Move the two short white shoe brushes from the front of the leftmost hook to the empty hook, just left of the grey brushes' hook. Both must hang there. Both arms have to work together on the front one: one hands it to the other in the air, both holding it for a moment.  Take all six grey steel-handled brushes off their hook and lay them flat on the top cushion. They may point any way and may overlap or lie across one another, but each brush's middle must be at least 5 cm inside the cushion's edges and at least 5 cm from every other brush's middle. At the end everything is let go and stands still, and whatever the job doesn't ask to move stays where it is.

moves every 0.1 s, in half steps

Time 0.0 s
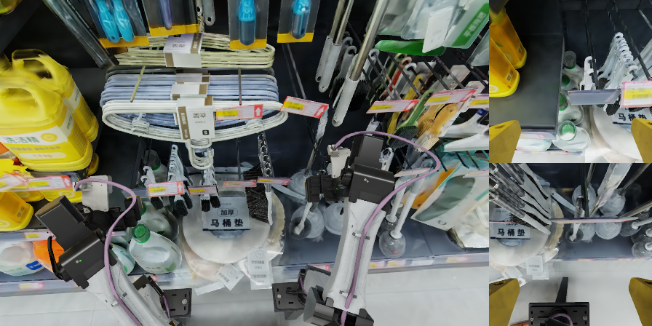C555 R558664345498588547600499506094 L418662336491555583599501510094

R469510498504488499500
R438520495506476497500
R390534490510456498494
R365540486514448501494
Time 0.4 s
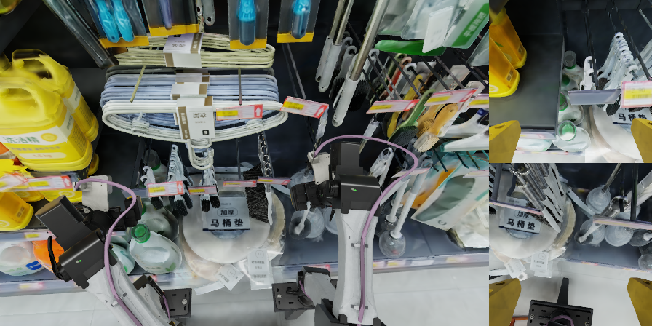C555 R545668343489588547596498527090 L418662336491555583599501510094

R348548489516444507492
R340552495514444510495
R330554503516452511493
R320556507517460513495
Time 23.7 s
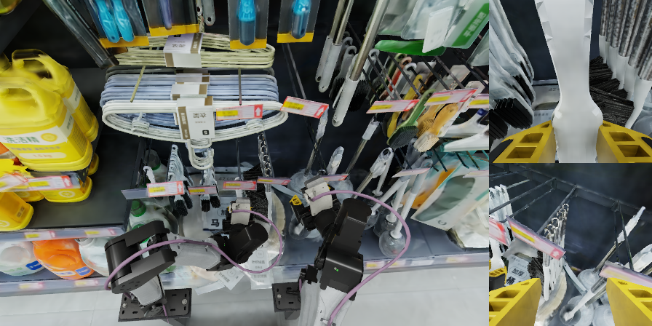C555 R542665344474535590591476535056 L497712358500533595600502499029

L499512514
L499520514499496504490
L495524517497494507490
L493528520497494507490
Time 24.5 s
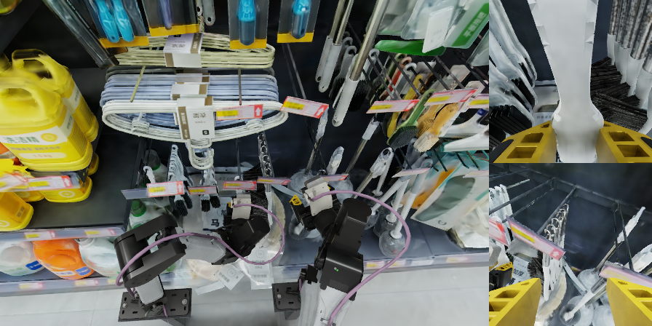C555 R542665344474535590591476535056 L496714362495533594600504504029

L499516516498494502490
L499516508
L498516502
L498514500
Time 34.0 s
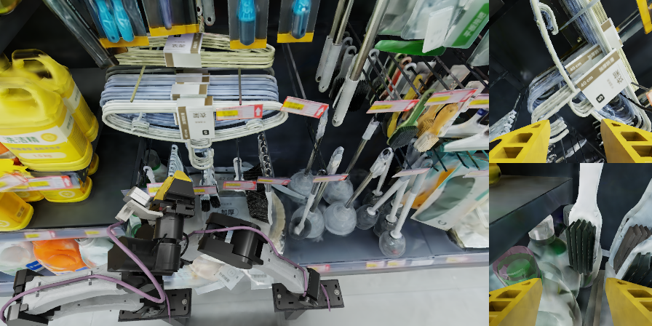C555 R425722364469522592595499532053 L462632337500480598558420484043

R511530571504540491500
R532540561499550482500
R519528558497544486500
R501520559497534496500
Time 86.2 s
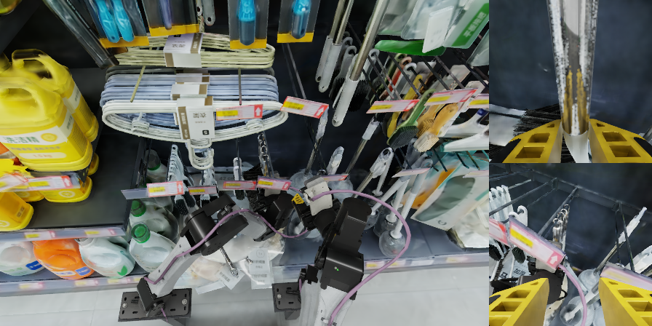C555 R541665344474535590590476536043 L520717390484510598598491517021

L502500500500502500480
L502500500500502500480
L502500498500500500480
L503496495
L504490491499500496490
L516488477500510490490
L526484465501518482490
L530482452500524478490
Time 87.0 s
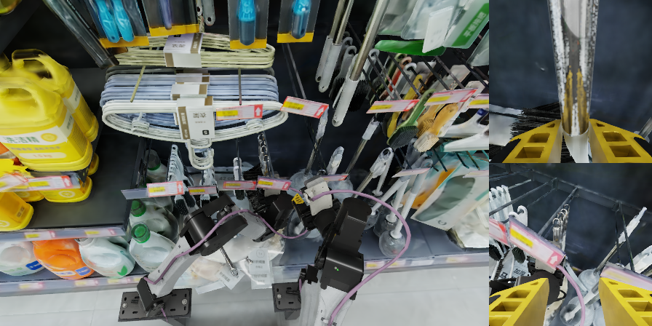C555 R541665344474535590590476536043 L521717389488511599598488513021

L534482441500528476490
L535482437500528478490
L532482439498526478490
L524486441495520485490
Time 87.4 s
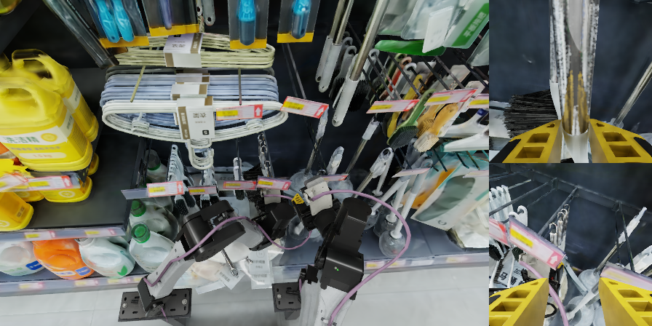C555 R541665344474535590590476536043 L525716381500512599598480503021

L517488440494516491490
L511488441493514495490
L508490442491512498490
L508486442492512499490
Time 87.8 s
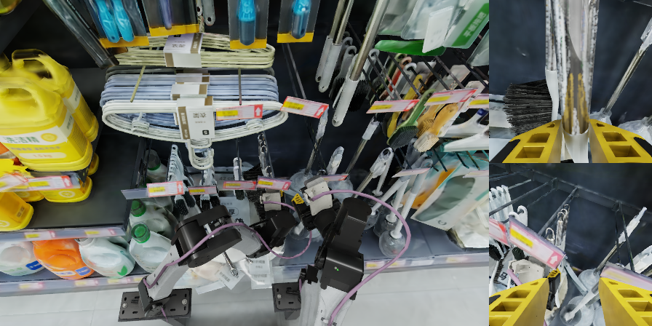C555 R541665344474535590590476536043 L526716374506515599597477498021

L506482444492510499490
L506480444491510498490
L506478446491510498490
L508476446493512497490
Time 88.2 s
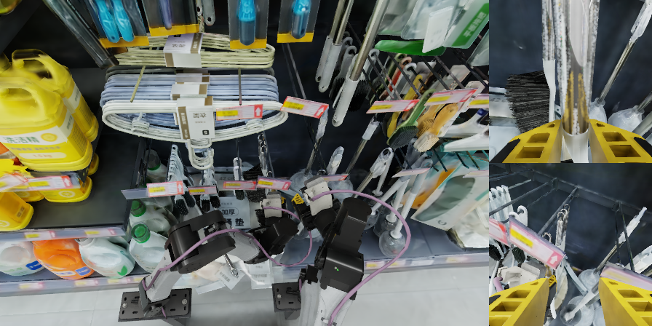C555 R541665344474535590590476536043 L527715368510519598597477495021

L508472446497514494490
L505474458499510496490
L505476471499508496490
L507480480501506496490
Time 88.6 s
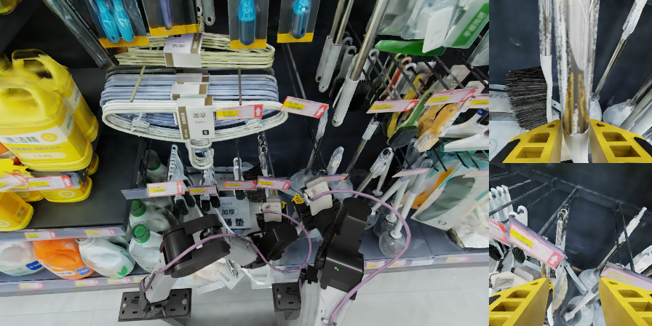C555 R541665344474535590590476536043 L527714363514521597597476491021

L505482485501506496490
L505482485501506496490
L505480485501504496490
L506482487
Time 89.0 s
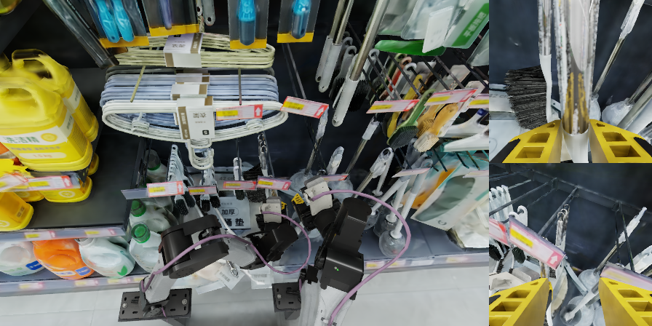C555 R541665344474535590590476536043 L528713362515520597596476490020

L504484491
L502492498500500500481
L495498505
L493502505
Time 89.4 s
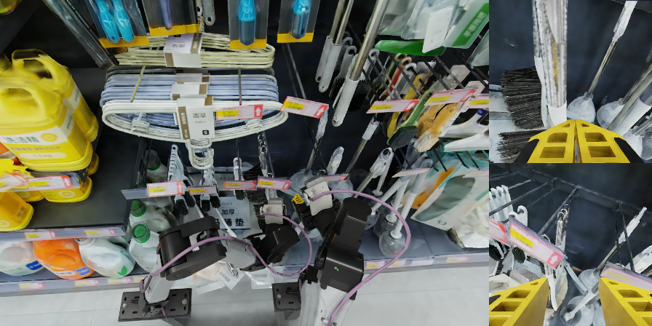C555 R541665344474535590590476536043 L529712360517520596596474488000

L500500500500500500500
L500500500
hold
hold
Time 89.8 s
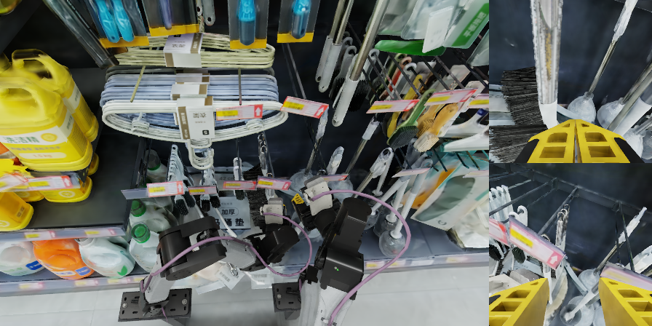C555 R541665344474535590590476536043 L529712360517520596596475488000

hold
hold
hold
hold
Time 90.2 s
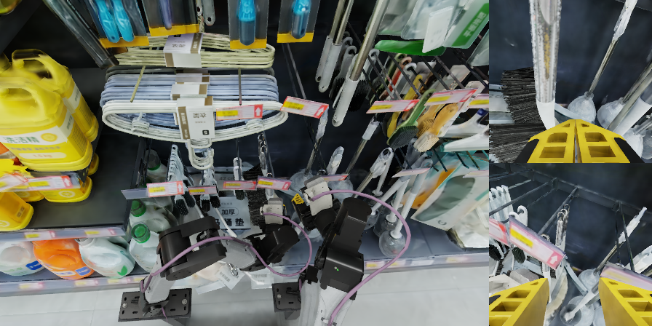C555 R541665344474535590590476536043 L529712360517520596596475488000

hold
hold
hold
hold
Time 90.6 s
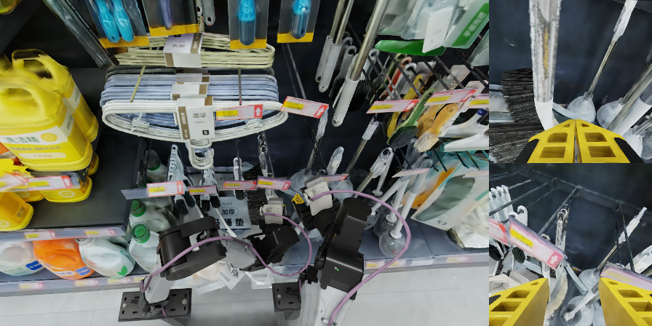C555 R541665344474535590590476536043 L529712360517520596596474488000

hold
hold
L483504507506482511517
L466506512512466520517
L461512517515456526530
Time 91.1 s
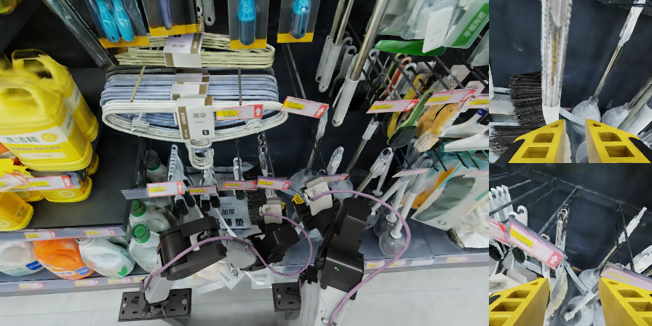C555 R541665344474535590590476536043 L527710361510517598597477494020

L463522519516452532518
L469530522512458530522
L472530523509462529513
L488522533506478519508
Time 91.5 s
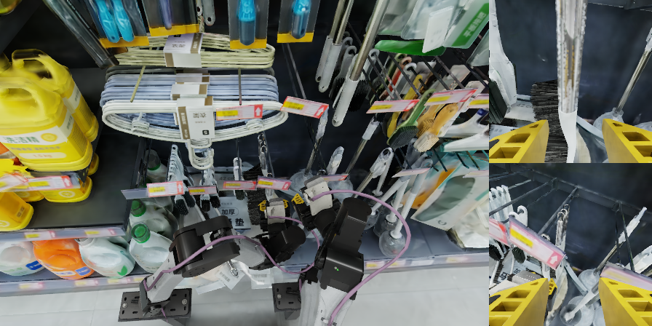C555 R541665344474535590590476536043 L524713364492511599599487509045

L500516543502492512500
L493518550501494508500
L489522553499494504500
L496522535
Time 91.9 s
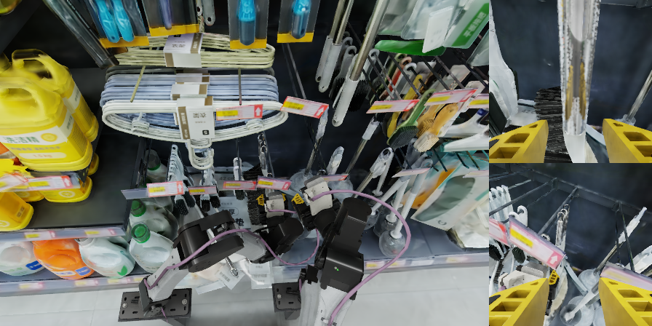C555 R541665344474535590590476536043 L522713370487510599599490514046

L502520520
L508518509
L507518507
L507518507
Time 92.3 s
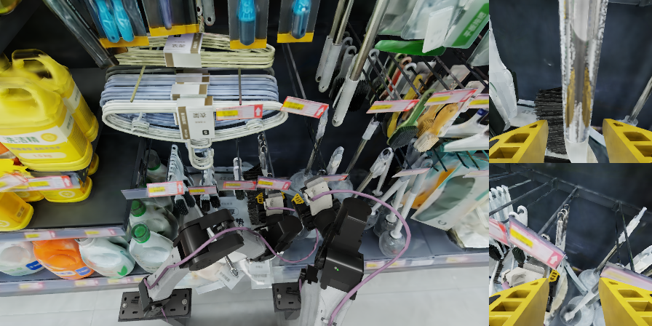C555 R541665344474535590590476536043 L522714371487510599599490514046

L507518507
L505516505
L501510504
L498504502
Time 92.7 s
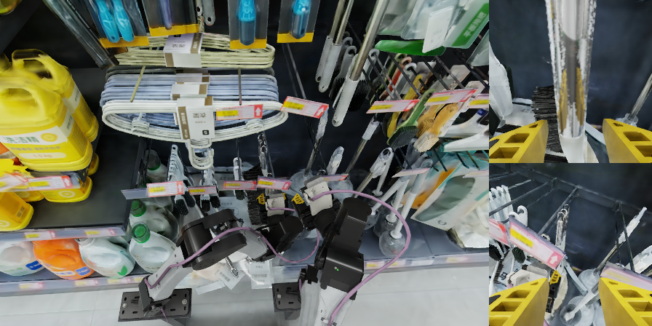C555 R541665344474535590590476536043 L523716372487510599599491514046

hold
hold
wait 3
L500502500500500502460
L500502500500500502460
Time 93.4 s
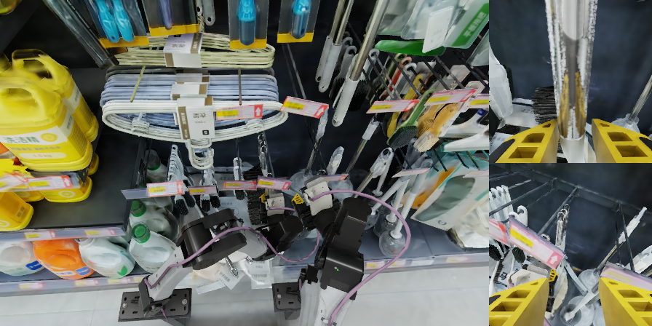C555 R541665344474535590590476536043 L522716372487510599599491514024

L498502500500500502473
L502502500500502500480
L502502500500502500480
L502502500500502500480
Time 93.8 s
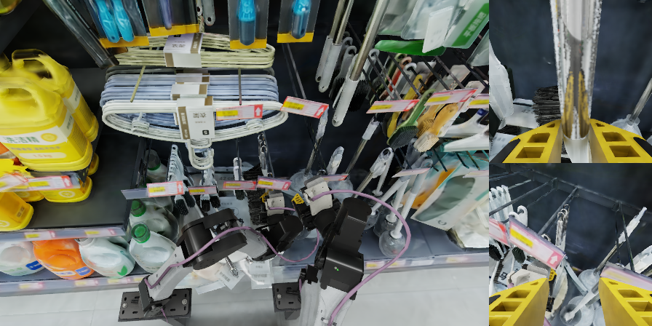C555 R541665344474535590590476536043 L522716372487510599599491514021

L505502493494506499490
L506502487487510496490
L512494475486516490490
L520486464485522486490
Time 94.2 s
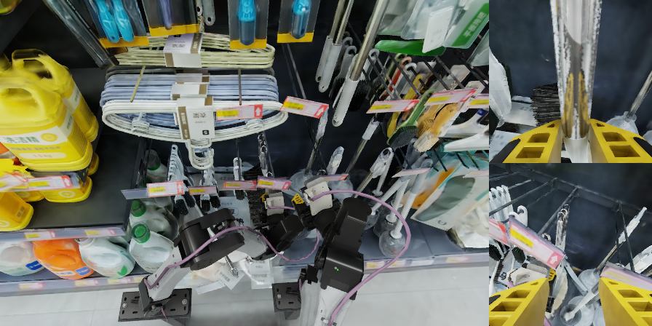C555 R541665344474535590590476536043 L523716372490513599599490512021

L518486454485524484490
L520486445482526481490
L519478439487522484490
L517470440493516485490
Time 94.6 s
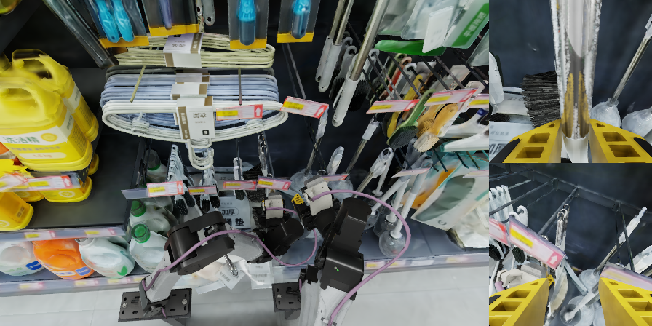C555 R541665344474535590590476536043 L525715366501521598599484502021

L512474453496510491490
L506480466499506492490
L502484477499504496490
L500486480
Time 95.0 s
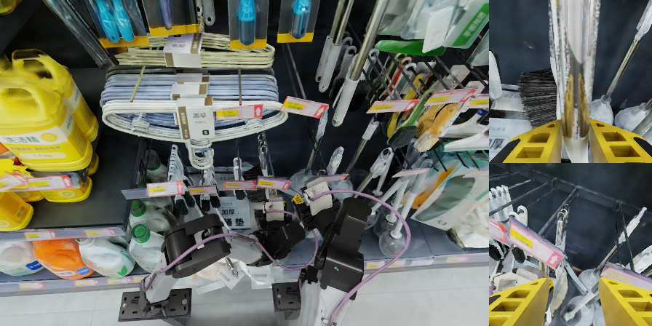C555 R541665344474535590590476536043 L526714364504522598598482500021

L500486480
L500486480
L501486484
L502490491
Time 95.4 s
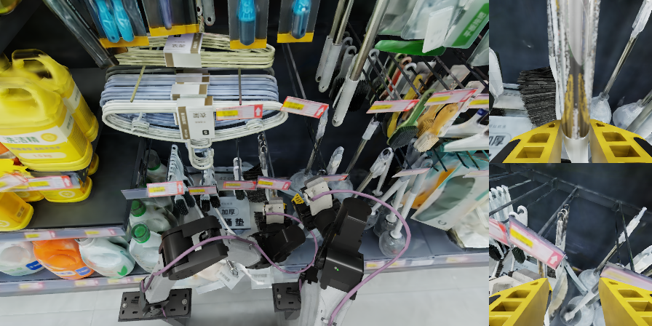C555 R541665344474535590590476536043 L527713361506522597598482498021

L498492500
L495488507501496494490
L496488509503496493490
L497488507503496495490
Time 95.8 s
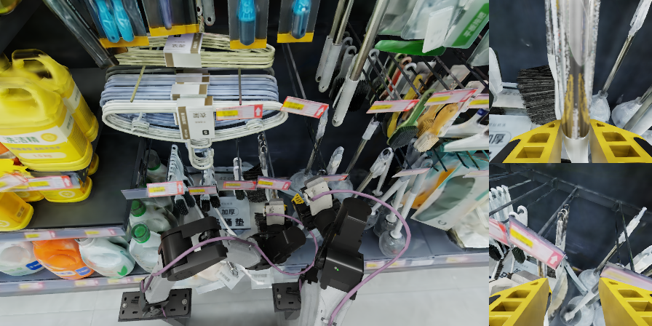C555 R541665344474535590590476536043 L527713360507523597598482498021

L499490506
L499492504
L499492504
L501492504
L498494502
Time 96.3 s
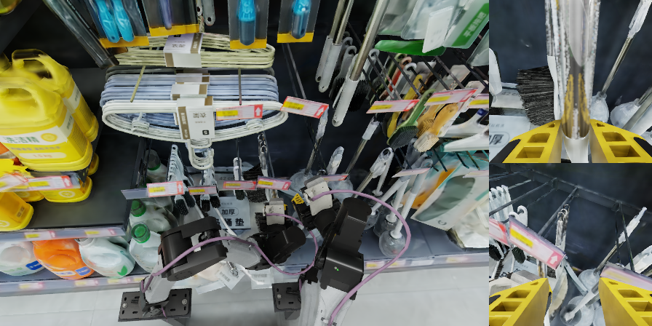C555 R541665344474535590590476536043 L527712360507522597598481498021

L498496502
L498496502
hold
hold
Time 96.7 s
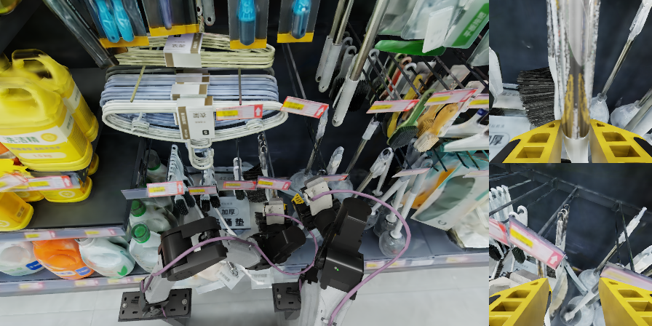C555 R541665344474535590590476536043 L527712360506522597598480498021

hold
L522504496503522485490
L543510490507544470490
L542532464503564473490
L538544442500574480490
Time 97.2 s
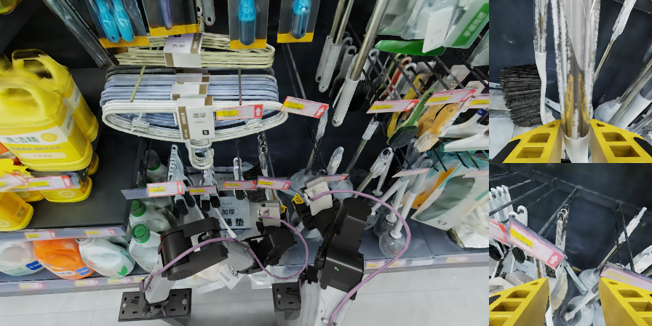C555 R541665344474535590590476536043 L528714358523519595594471483021

L535546414487578505490
L534538396476576523490
L525514392468574545490
L512500390462572560490
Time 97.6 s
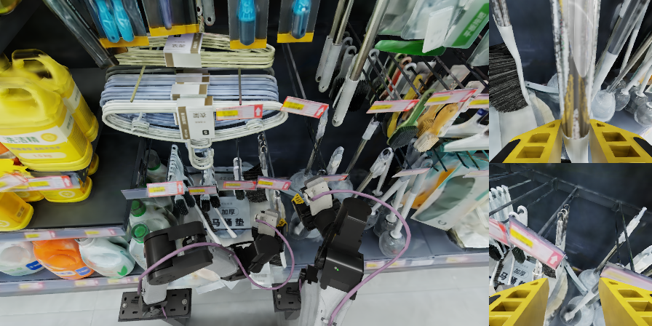C555 R541665344474535590590476536043 L529717347548532581587477457021

L485514395464576580490
L469516398469580587490
L459534410478584591490
L444564417486586598490
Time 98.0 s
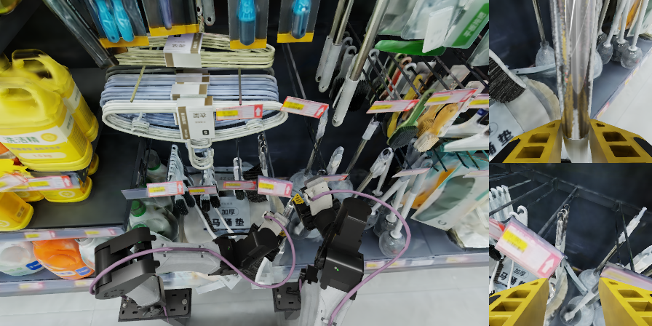C555 R541665344474535590590476536043 L527711335558557559572499431021

L431598433492588599490
L426610442495590596490
L432610451496596586490
L439608456496600580490
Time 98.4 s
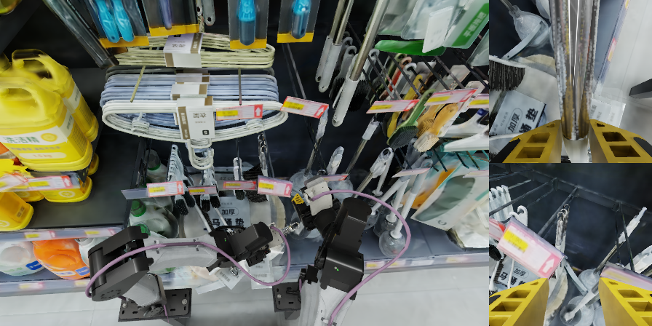C555 R541665344474535590590476536043 L516724331545580539535524410021

L440620462497604574490
L439626465496610568490
L428628473495614564490
L416630475495616562490
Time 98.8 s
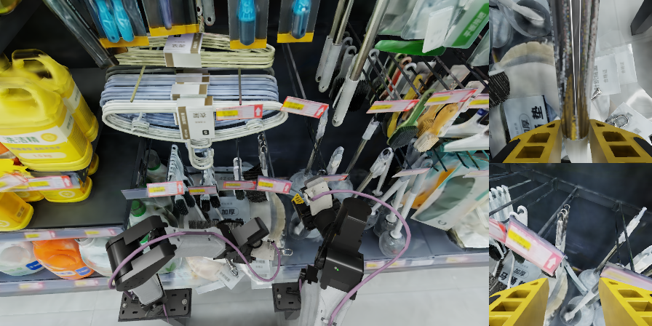C555 R541665344474535590590476536043 L508739331531592524482530406021

L394628477493618562490
L378622476491618563490
L361608475485612560490
L353598472478606559490
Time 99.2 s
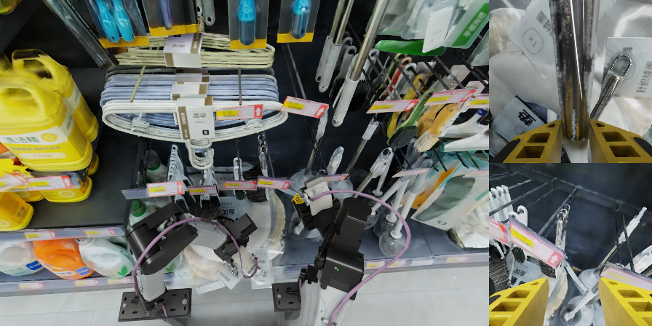C555 R541665344474535590590476536043 L491755333512598514432518429021

L377584474480580546490
L404574477480558534490
L436566471480528522490
L455564468478506514490
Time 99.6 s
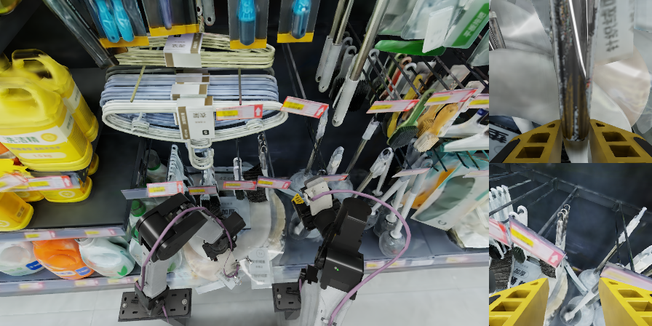C555 R541665344474535590590476536043 L479764335500600509415504447021

L469548463479498510490
L475534462481498508490
L479520463483498507490
L479518463483500507490
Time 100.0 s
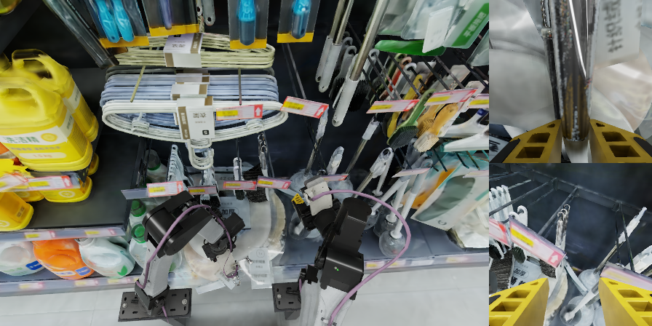C555 R541665344474535590590476536043 L479767335499600508416504447021

L476520460481500508490
L474518460481500508490
L477516462483500507490
L480512467485500507490
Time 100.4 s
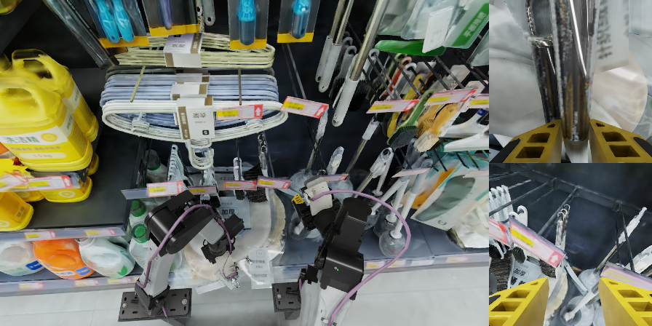C555 R541665344474535590590476536043 L477768333497600504416500446021

L485508476489500504490
L491504485492500503490
L494502487
L496502489
